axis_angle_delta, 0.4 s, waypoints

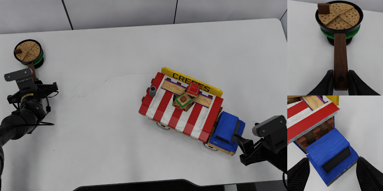R 226 -290 206, 66 30 -69, 40 -92 -2, 56. L 466 308 78, 76 22 -61, 27 -96 -1, 17. Camera 24 -13 940, 40 -2 -92, -6 -100 0

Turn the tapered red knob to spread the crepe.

right position: 0.0 -0.3 -0.1; rotation: -0.01 -0.70 -0.71 1.9; gripper: 5.7
left position: 0.2 -0.2 0.0; rotation: -0.32 -0.33 -0.89 1.2; gripper: 0.0
